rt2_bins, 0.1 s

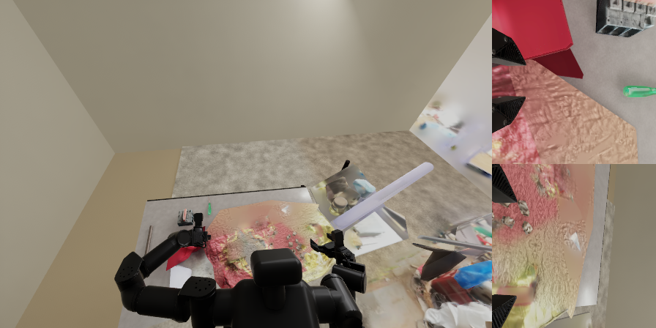R 369 -329 177, 77 24 -60, 28 -96 -2, 103. L 414 351 82, 36 4 -93, 11 -99 -1, 39. Camera -117 77 1276, 71 0 -71, -1 -100 -1

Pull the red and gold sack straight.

0 128 128 128 128 128 128 0 128 127 126 128 128 128 157
